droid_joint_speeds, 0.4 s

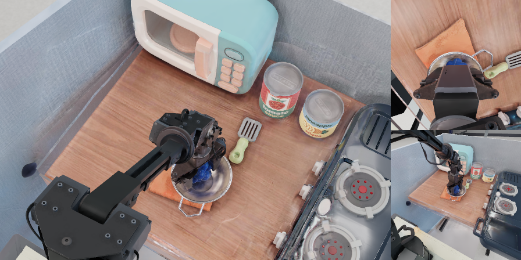R joints 6 17 22 2 51 -67, 317 26 34, 2 -1 -100, 94 -34 2, 45. Camera 33 -147 846, 38 24 -89, 54 -84 0

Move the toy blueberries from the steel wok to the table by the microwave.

[0.01, -0.12, -0.10, -0.01, 0.24, 0.00, 0.65]
